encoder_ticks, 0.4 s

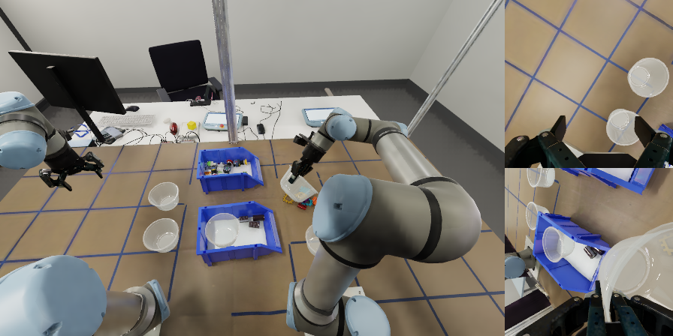R joints 73 -80 94 -74 -65 -55, 473 -261 243, -32 54 -78, 38 -68 -63, 8. L joints -60 -78 -100 -89 90 -1, 425 472 348, 4 2 -100, 52 -85 0, 90. Camera -48 -67 901, 67 -4 -74, -6 -100 0
2873,1136,3118,1208,1311,1427,8,1369,1162,912,1034,3074,2040,90

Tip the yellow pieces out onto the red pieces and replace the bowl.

2901,1098,3153,1128,1273,1483,8,1369,1162,912,1034,3074,2040,90
